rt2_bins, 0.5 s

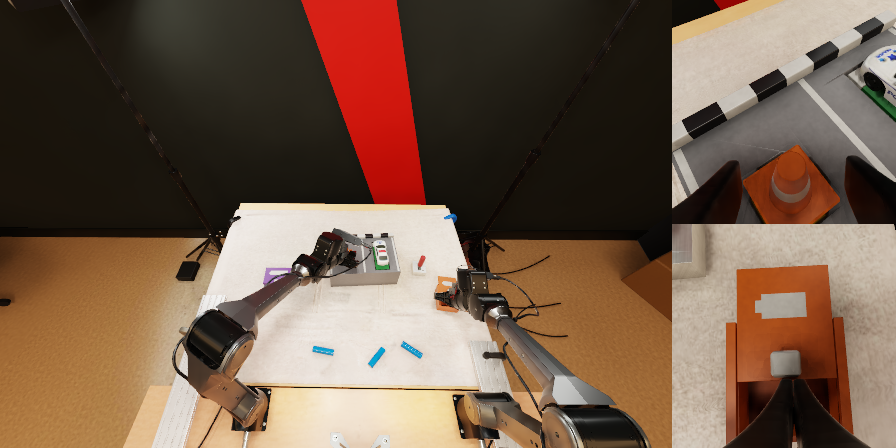R 298 -299 59, 48 -8 -88, -15 -99 1, 0. L 429 43 129, 66 -37 -65, -49 -87 0, 55. Camera -68 43 876, 63 4 -77, 2 -100 -3

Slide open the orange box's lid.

0 141 126 128 128 128 128 255 130 127 127 128 128 128 116
